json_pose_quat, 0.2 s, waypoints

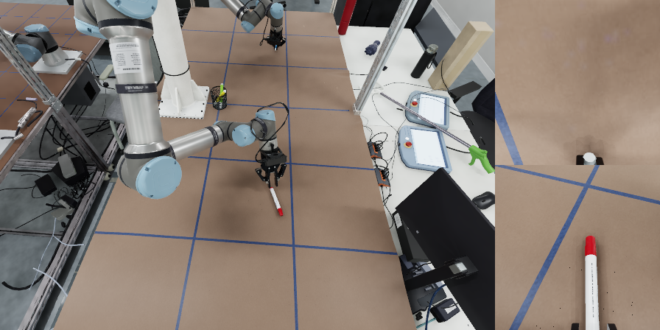R 505 -553 48, 17 -49 -85, -94 -34 0, 30. L 524 568 26, 7 33 -94, -98 19 0, 15. Camera 420 -1129 1010, -3 57 -82, 100 6 1
{"right": {"position": [0.505, -0.553, 0.048], "rotation": [0.157, 0.787, -0.554, 0.222], "gripper": 0.030}, "left": {"position": [0.524, 0.568, 0.026], "rotation": [0.132, -0.628, 0.759, 0.108], "gripper": 0.015}}

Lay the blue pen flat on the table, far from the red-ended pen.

{"left": {"position": [0.523, 0.568, 0.023], "rotation": [0.133, -0.628, 0.759, 0.109], "gripper": 0.030}}
